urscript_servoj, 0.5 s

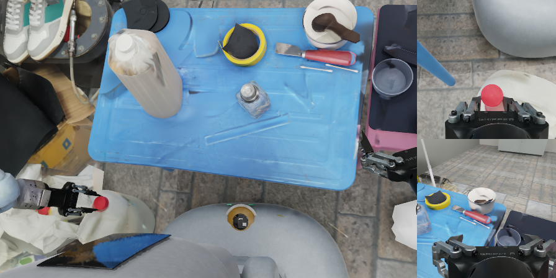R joints -31 -25 -64 136 65 25 19, 302 -341 626, 79 19 -58, 25 -97 4, 103. L joints 63 -20 19 -78 7 -20 37, 179 409 283, -6 -37 -93, -98 18 0, 38. Camera 143 -212 1333, 19 26 -95, 1 -96 -26
servoj([-0.5463, -0.4366, -1.1229, 2.3794, 1.1390, 0.4399, 0.3263]) # right
rq_move(1) # right
servoj([1.0986, -0.3449, 0.3362, -1.3574, 0.1296, -0.3553, 0.6517]) # left
rq_move(162) # left

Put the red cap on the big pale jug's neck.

rq_move(0) # right
servoj([1.1068, -0.3205, 0.3356, -1.3883, 0.1179, -0.3428, 0.6473]) # left
rq_move(103) # left
